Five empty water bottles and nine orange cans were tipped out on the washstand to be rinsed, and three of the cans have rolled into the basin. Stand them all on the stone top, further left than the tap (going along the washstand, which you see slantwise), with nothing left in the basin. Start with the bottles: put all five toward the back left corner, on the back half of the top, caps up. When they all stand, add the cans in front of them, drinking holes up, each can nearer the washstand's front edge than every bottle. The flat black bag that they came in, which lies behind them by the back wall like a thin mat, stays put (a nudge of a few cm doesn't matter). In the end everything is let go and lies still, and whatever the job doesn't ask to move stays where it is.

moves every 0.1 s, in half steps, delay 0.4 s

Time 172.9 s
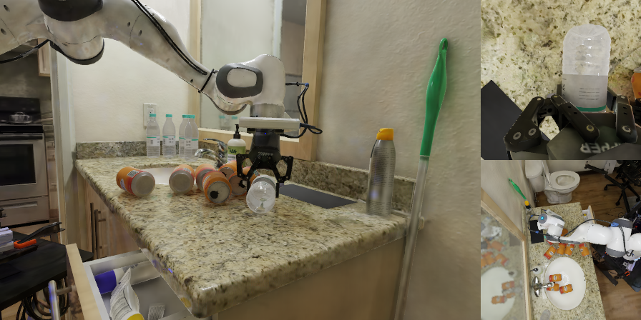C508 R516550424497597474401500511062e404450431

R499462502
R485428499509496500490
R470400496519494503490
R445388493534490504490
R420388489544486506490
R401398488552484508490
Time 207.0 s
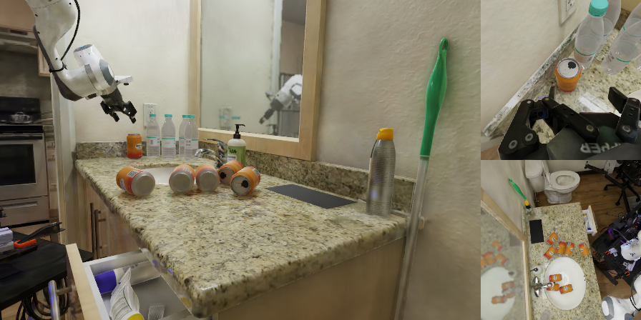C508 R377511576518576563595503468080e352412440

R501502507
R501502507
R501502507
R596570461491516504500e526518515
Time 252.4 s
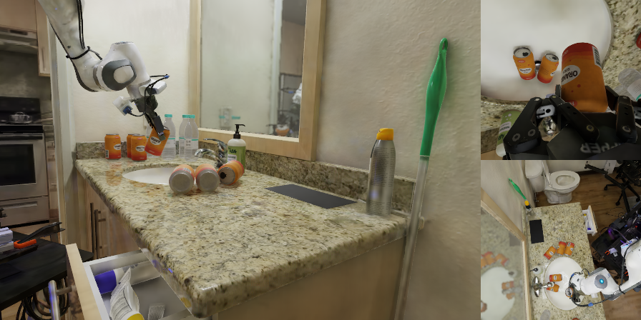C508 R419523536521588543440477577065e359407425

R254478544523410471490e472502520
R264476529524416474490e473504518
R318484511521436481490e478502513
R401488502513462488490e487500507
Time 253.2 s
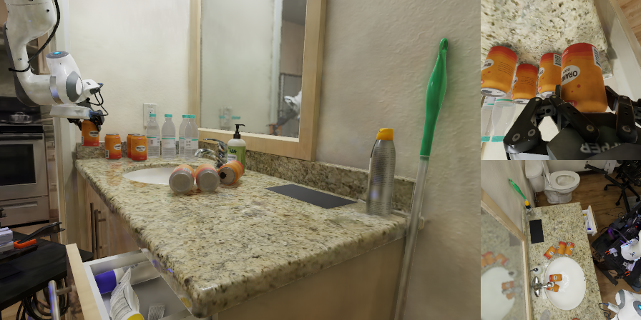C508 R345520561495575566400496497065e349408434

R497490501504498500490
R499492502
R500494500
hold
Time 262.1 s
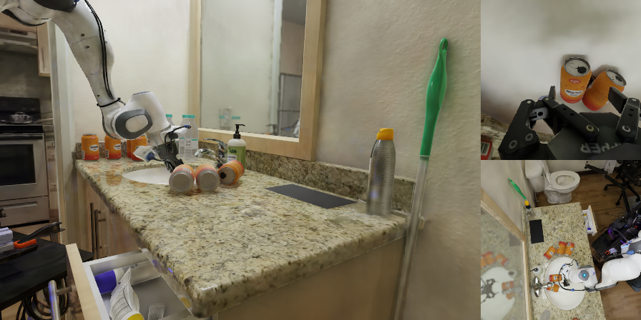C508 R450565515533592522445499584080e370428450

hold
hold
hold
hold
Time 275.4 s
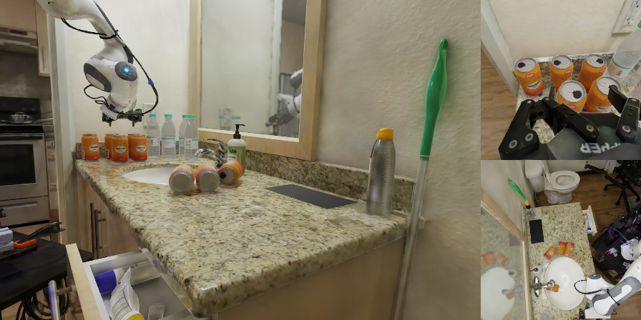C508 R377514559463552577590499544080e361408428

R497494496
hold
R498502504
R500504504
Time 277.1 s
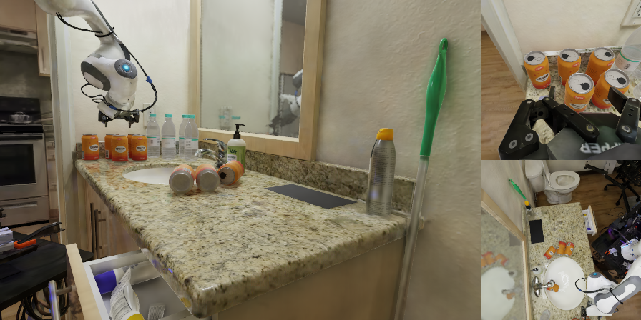C508 R377516553461556573588500547080e360407427

R650652477478452415500e525578598
R673642468472438401500e510586604
R703632461463424383500e496596610
R706610465459416381500e485600611
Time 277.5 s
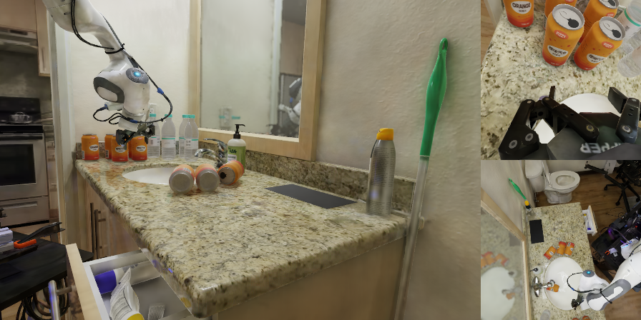C508 R396534547474572564577475559080e365412433

R684576481459418390500e476598602
R651542498462426407500e470584586
R608516512472444432500e473564563
R564500519484464456500e479540541
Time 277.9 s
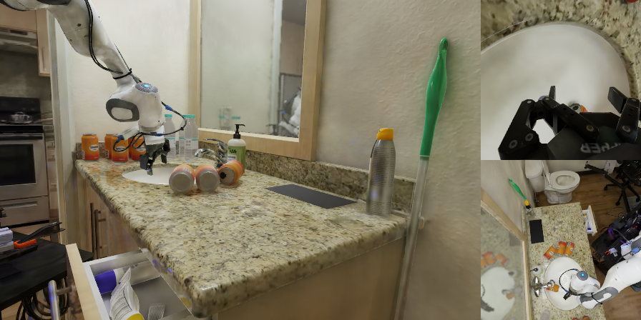C508 R424558538499589545534458584080e368424447

R538492519493478474500
R523488516497486483500
R519486512497490487500
R515488510499492488500
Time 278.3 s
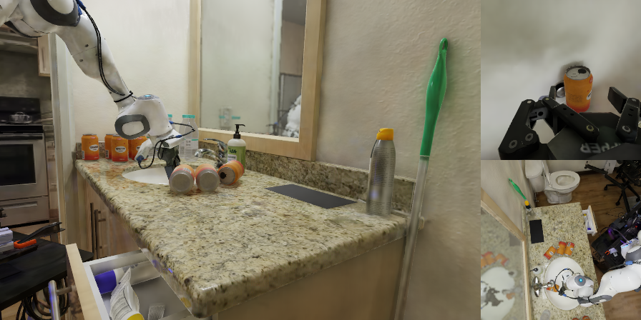C508 R444567534524591533490469594080e366435458

R513490509498494490500
R509494509499496493500
R505498507498498495500
R503500504
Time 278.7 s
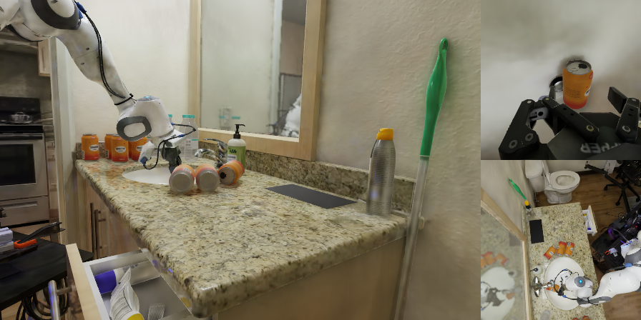C508 R446567535527591533484471594080e366437460

hold
hold
hold
hold
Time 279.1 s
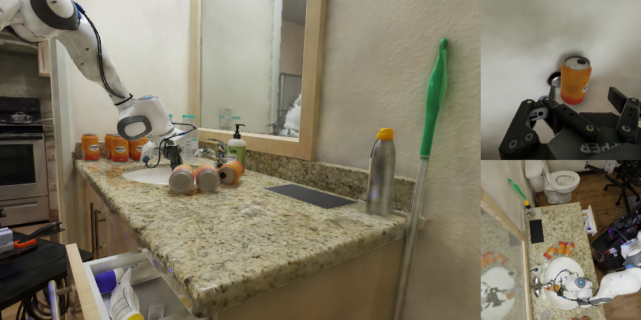C508 R447566536530590532479473594080e364437461

hold
hold
hold
R504526509500498509500
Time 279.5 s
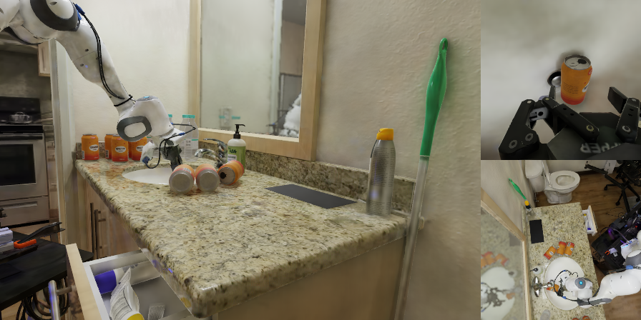C508 R448566536530590532479473594080e364438461

R513554518497496514500
R513554518497496514500
R521570524497496514500
R524582528499496515500
R520572528500496513500
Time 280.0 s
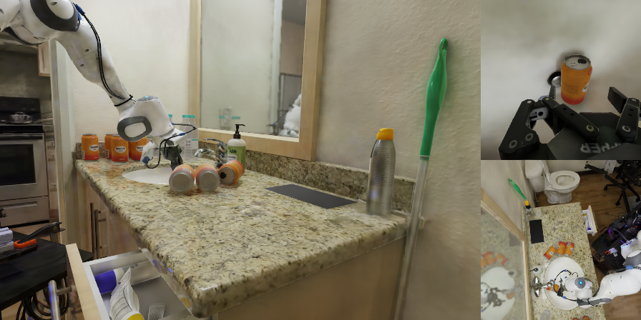C508 R448567537529590532480473594080e364439462

R518568527499496511500
R516562526499496506500
R510548525500496504500
R507540521
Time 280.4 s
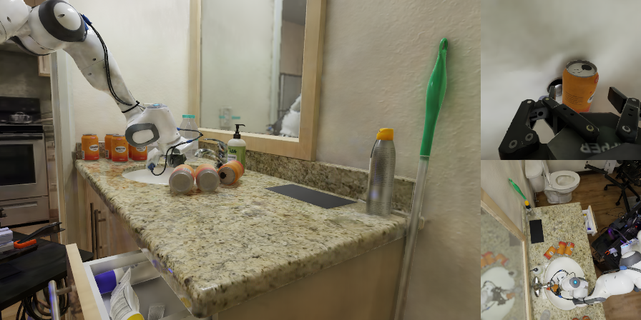C508 R450576539524592531481473594080e368446464

R504526515
R504514511
R502508505
R500504504
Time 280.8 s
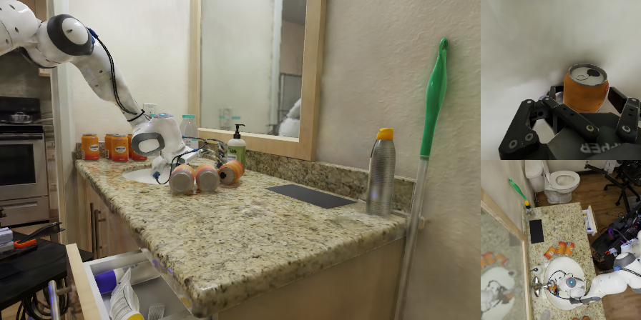C508 R452584542522593531480473594080e371453466

R499504502499500506460
R499506502499500506460
R499506502500500504460
R500506500500502504460
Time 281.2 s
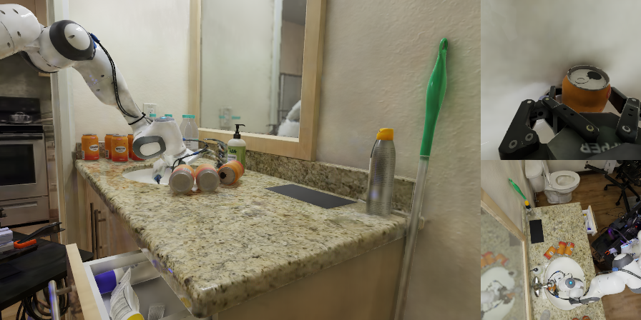C508 R453586543522592531480473594080e371456467

R498506499501502503460
R498506499499502502460
R498506499499502502460
R496506498
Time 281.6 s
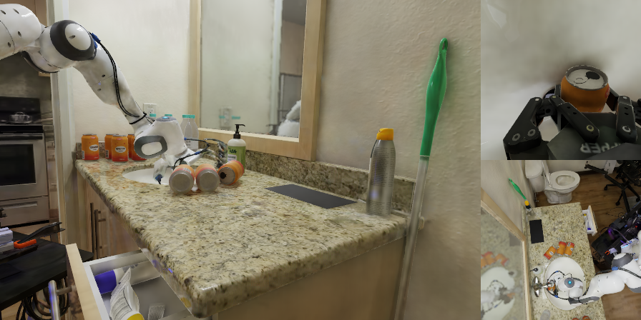C508 R453586543520593532479473594065e372456466

R495490493
R490474488
R480446477499504506490
R471418468501506512490
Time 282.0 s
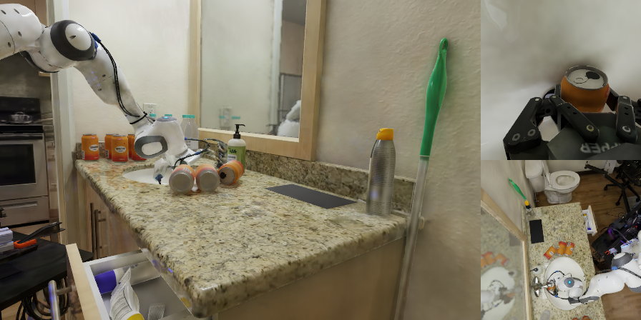C508 R453586543520593532479472594065e372456466

R458400459501510525490
R446394451502514537490
R440396445501518543490
R437402443501520547490
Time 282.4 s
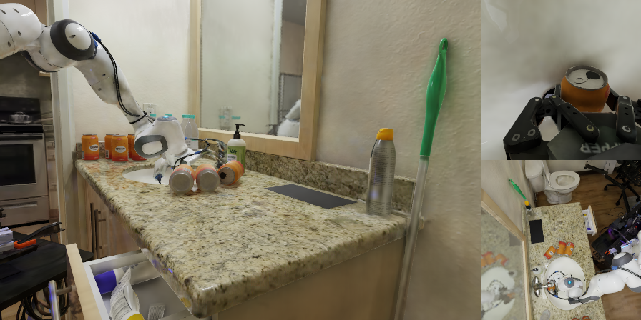C508 R453584543520593532480472594065e372455465

R434410444501520547490
R433414446501520547490
R432416448501520547490
R433416451501522547490
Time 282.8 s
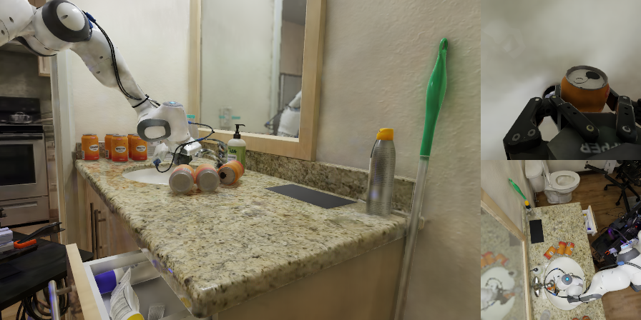C508 R449574542509594533489468594065e372445462

R434416453503522547490
R434414458503522547490
R433414460505524547490
R433414464505524547490
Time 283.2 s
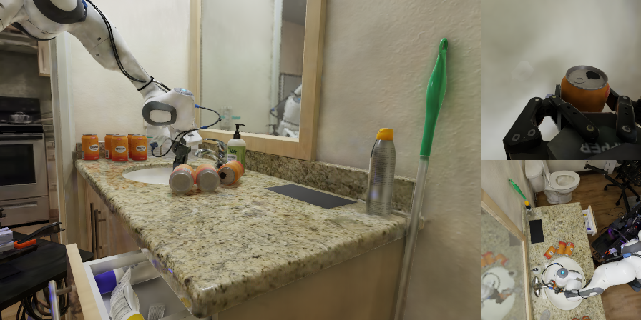C508 R442562536487593534507467594065e373435454

R435414465505524547490
R436416468505524547490
R449436477505520534490
R460456486505514521490
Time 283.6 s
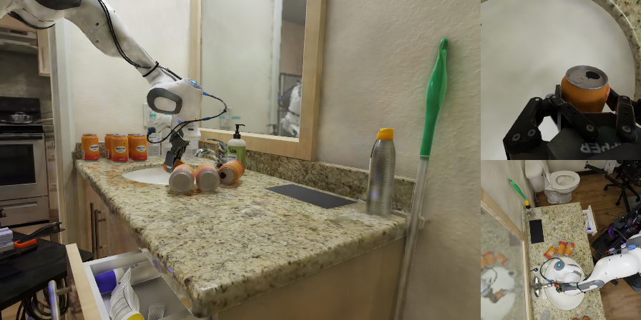C508 R435551531469588536522470593065e375429448

R470474494504510511490
R470482498503508508490
R473484500502506505490
R476484499502506505490
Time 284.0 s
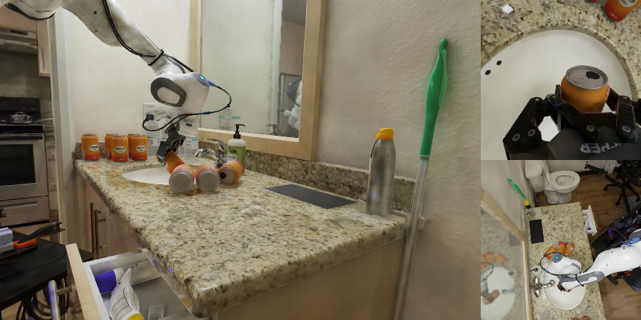C508 R430542527455580540535475590065e376425443

R480484499503506504490
R486486497
R492492498
hold
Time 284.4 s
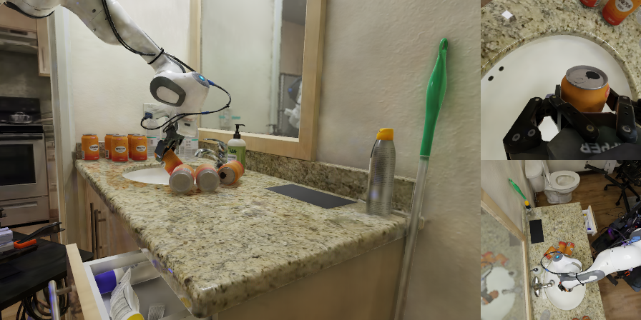C508 R428541527454579541537475589065e375424442

R504504500
R506506501
R508506502
R508506502
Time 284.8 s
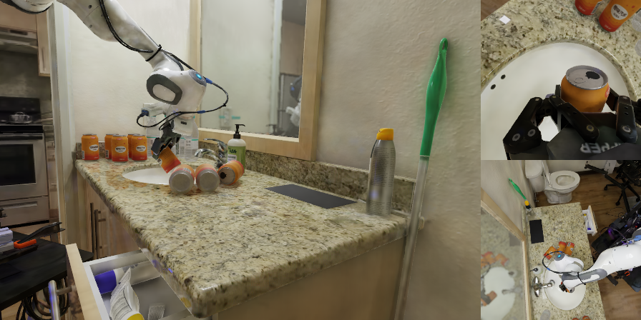C508 R426539526453577543540475588065e374422441

R507506504
R505506503
R504506502
R504506502
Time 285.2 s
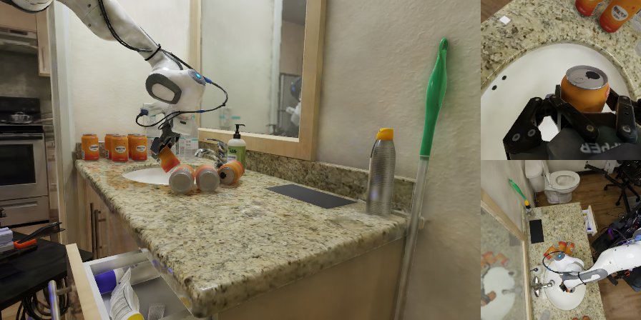C508 R426539526453577543540475588065e374422441

R504506502
R479500512500502509490e500504504
R416484538504506531490e496500504
R337454570511512562490e487496504
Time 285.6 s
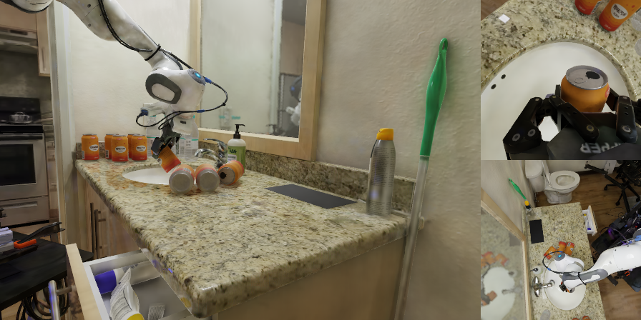C508 R426539526454578543540475588065e373422441

R273418592514514588490e480490504
R251388594515512599490e475486501
R323406559511506572490e481486497
R354400541509504563490e482482491
R399408523506504550490e488482485
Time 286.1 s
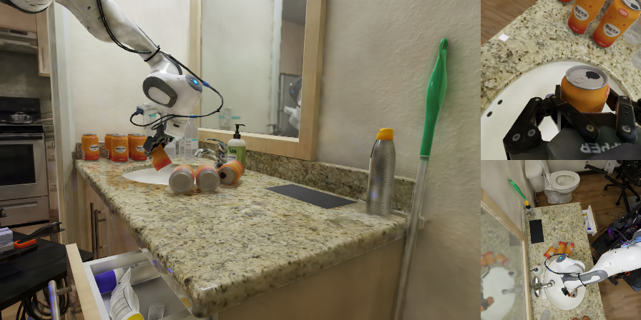C508 R413536533443567548548479585065e372422442

R435424510504504536490e493482483
R466448496504502520490
R485464490502500510490
R490470488503500508490
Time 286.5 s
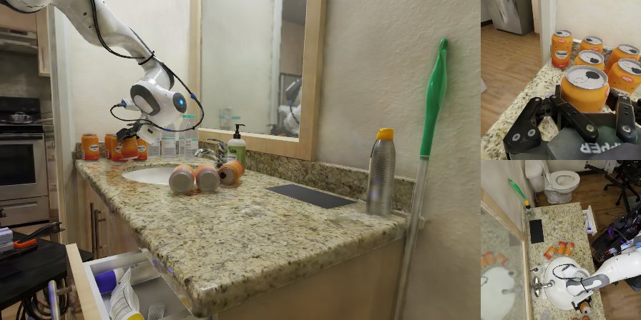C508 R386527545426541554556493582065e370422444

R492472489501500507490
R492472489502500505490
R494476490
R496482494
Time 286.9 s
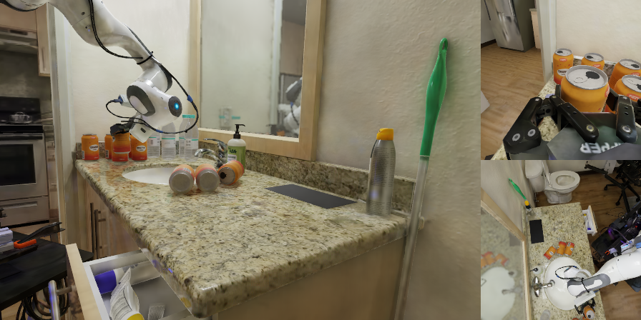C508 R379521547423530556558499581065e369421444

R497490496
hold
hold
R500506500
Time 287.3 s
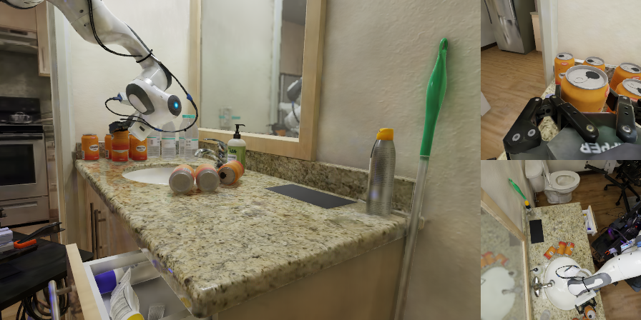C508 R378518546422528556558500581065e369420443

R502504501
R502504501
R502504501
R502504501
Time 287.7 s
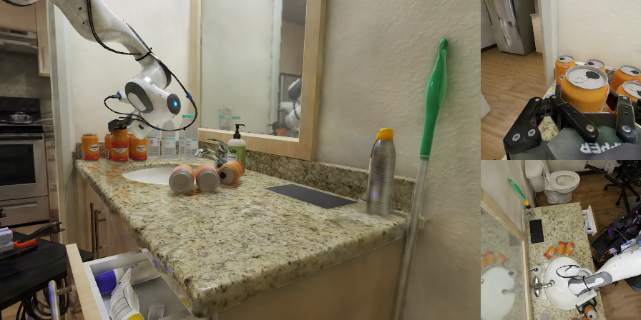C508 R378517546422528556559500581065e369420442

R502504501
R502504501
R502504501
R502530501
R502554501
R504572502
R504582504
R506574510
R508560515
R511544519
R511534519506500496490
R511526519506500496490
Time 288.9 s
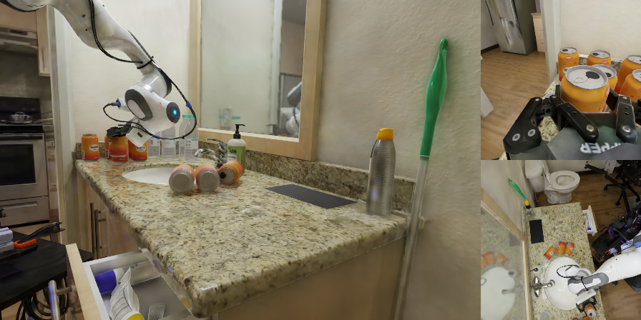C508 R377524544421528555558503581065e370422444

R511522519505502498490
R509516518
R509512518505502498490
R508510515506500496490
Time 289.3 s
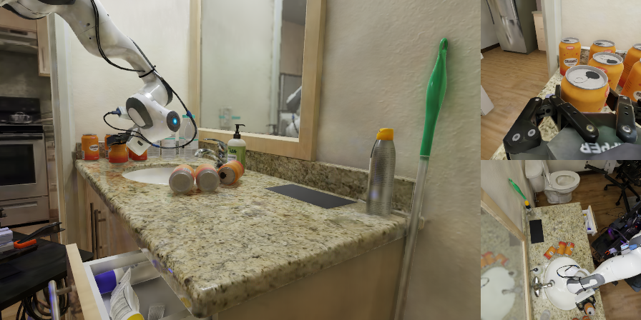C508 R377531544421528555557503582065e372426447

R508508515506500496490
R508508515506500496490
R508508515
R507508513504502497515
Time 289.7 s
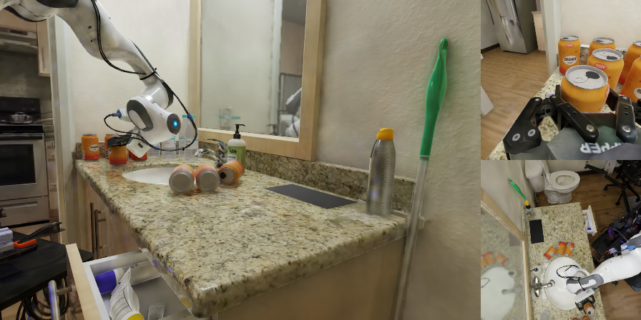C508 R377533544421528555558503582065e373427447

R504506509503502499515
R502504505501502498515
R502502501501500498510
R513488491
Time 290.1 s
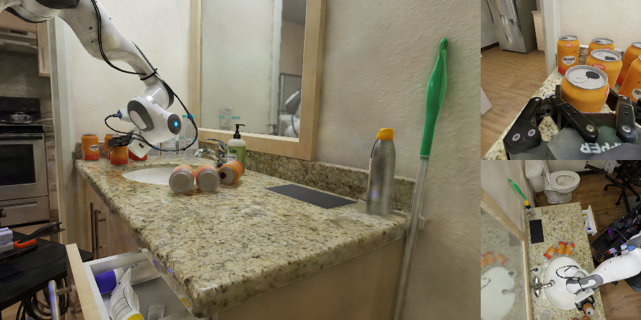C508 R377533545421527555557501582065e373427448

R524476483
R543450468494504499500
R556424452487508500500
R556398441474514498500
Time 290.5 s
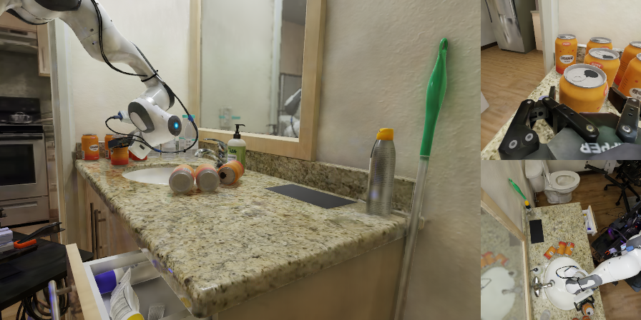C508 R378534546422527556558500582080e374428448

R550380436463520497500
R539372432457526496500
R531376430454530495500
R521386432455530495500
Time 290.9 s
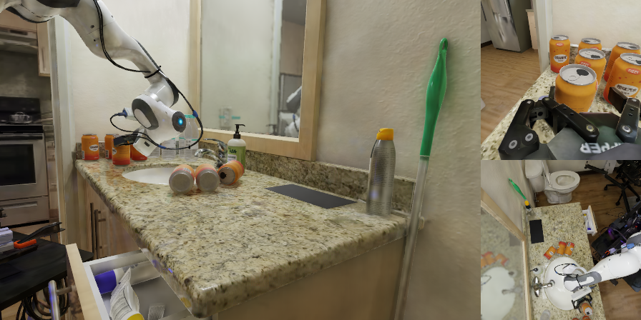C508 R386530545424529559561500579080e374426445

R515398434457528496500
R501432445467520499500
R488466456478512500500
R481492466486506502500
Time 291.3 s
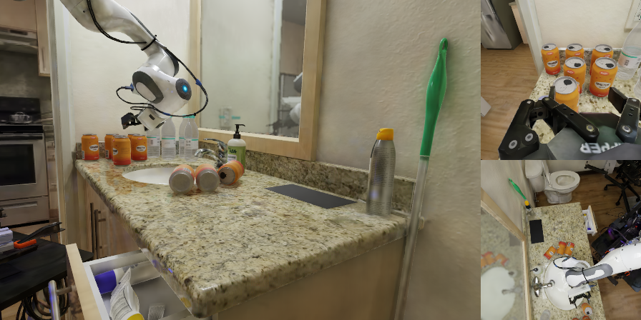C508 R397513540433541562571511570080e368416436

R480508472487502503500
R481510475489502504500
R485504477490502502500
R487500482493500501500
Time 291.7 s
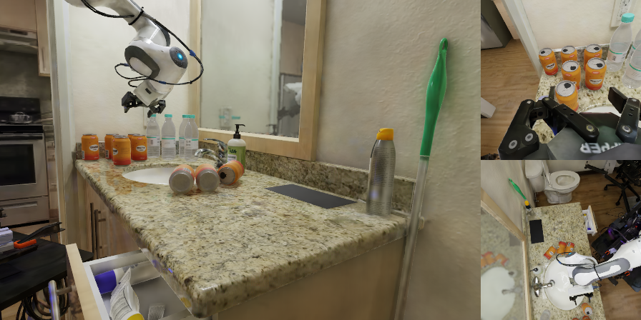C508 R401501536440549563577517561080e361408427

R488492487
R493490492
R497492496
hold
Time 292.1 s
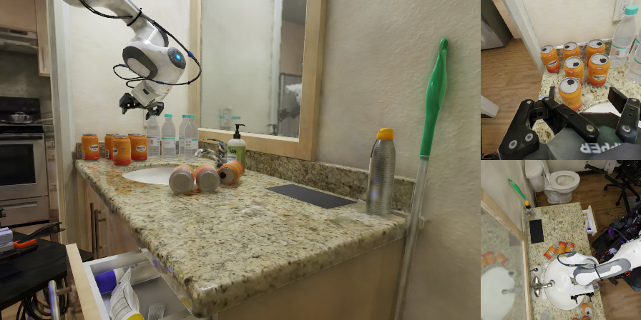C508 R399503534440551562578520560080e361408426

hold
R502504501
R502504501
R503504504
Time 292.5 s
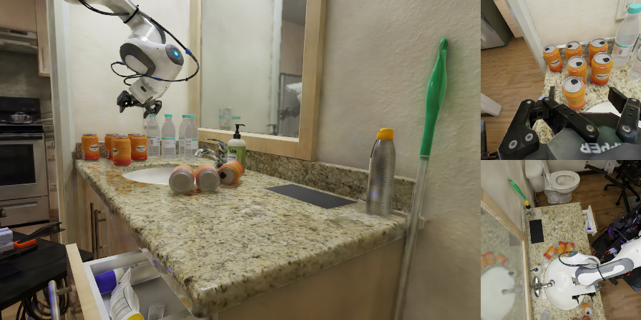C508 R398502532440552561578521559080e359407425

R503504504
R503504504
R503504504
R503504504
R503504504
R526510497496504498500e509506504
R589530484487516495500e529514510
R678556458473532491500e559528516
R771578419462550492500e596546515
R721560434470540496500e585542514
R758572406468548497500e606558507
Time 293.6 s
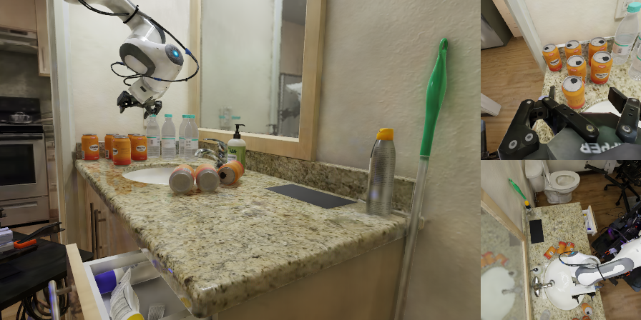C508 R399503531441553561579521558080e360407425

R790584373463558497500e623570492
R725564405472546497500e598558491
R744564372474552498500e609568474
R740564352476556499500e607572460
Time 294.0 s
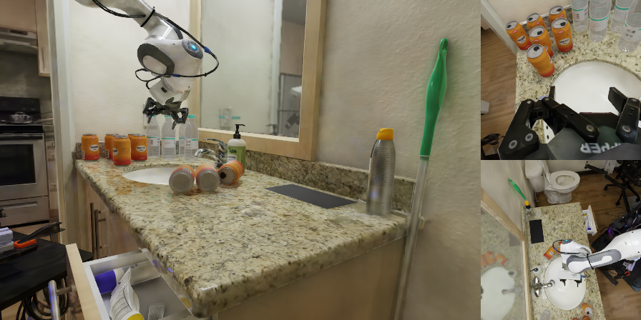C508 R432513519458566562590524536080e369411425

R680544391482544500500e583558468
R662538391488540501500e577556463
R617528422492530503500e557546471
R577516458495520502500e539534481
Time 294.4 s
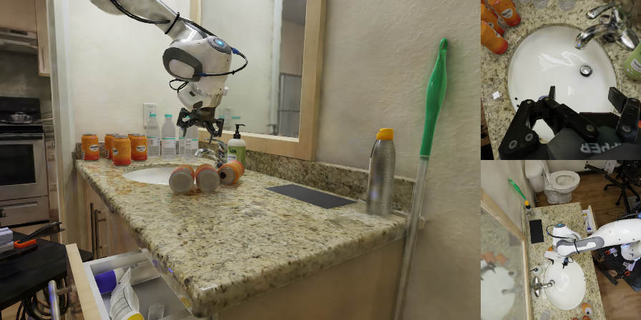C508 R469524498478578558597523506080e383418422

R543508490499512502500
R521502508
R509498513
R506498510
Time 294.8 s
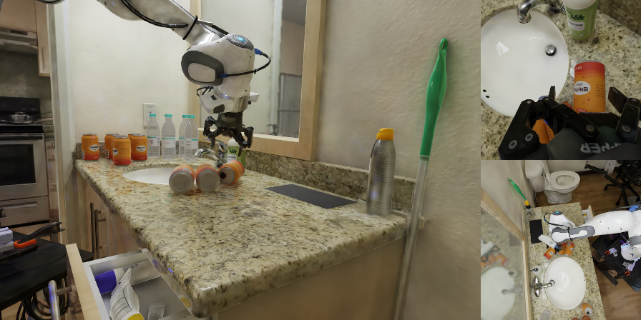C508 R492530479490583555596522485080e392424417

R506498505
R505500503
R504502500
hold
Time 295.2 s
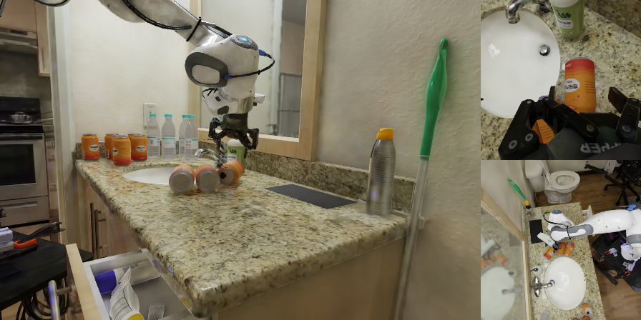C508 R495530478492583555596521481080e394426416

hold
hold
R497498501
R496498503
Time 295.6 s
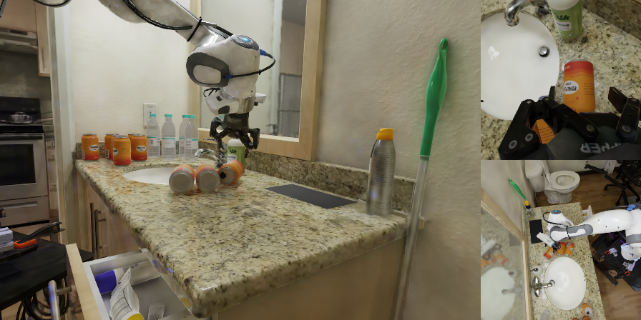C508 R496530479492583555596522480080e395426416

R497498501
R496498500
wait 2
R495526502
R496552504
R492576512
R493592519
R496582521
R501568521503498495500
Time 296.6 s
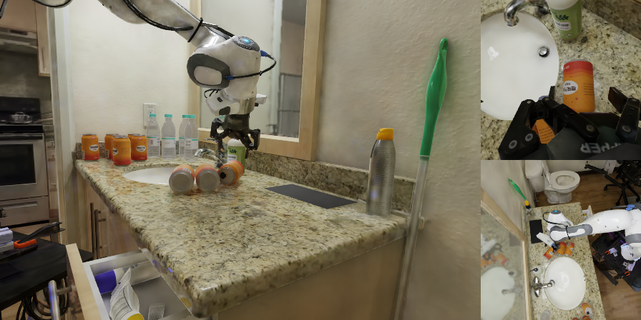C508 R496531479492583555595523481080e396427416

R504544518504498493500
R508526515504500493500
R512512513504500491500
R512504511504500491500
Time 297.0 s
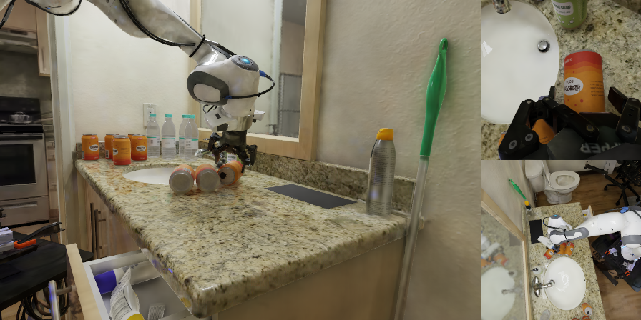C508 R493543480489583554595525480080e399431418

R511502510504500491500
R511502510504500493500
R509504509504500493460
R509504509504500493460
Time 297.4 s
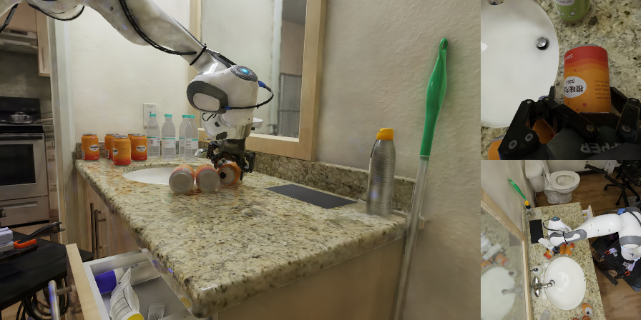C508 R492548481489584554595525481080e400434418

R505506507503500495460
R503506504502500496460
R501506498501500498460
R500506496500500500460
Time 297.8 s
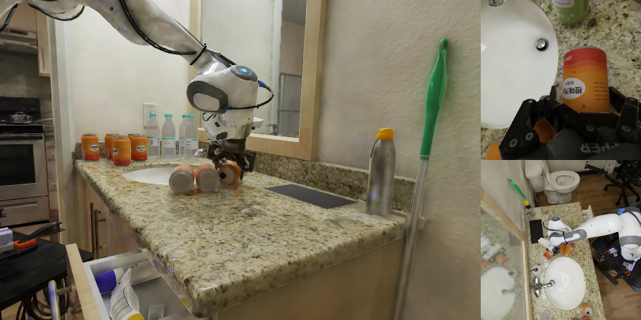C508 R493547482490583554595524481073e400434419

R498506495498500499460
R498506495
R498490495
R501472494
